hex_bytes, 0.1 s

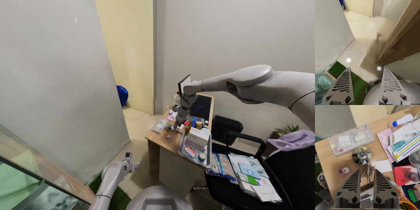R 181 594 559, -9 99 11, 78 0 62, 54. L -213 859 368, -1 89 46, 100 2 0, 119. Base. Camera 642, 0 54 84, 100 -1 0

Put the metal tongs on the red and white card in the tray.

7FD8048138008008008B5800800800800800800024800800800
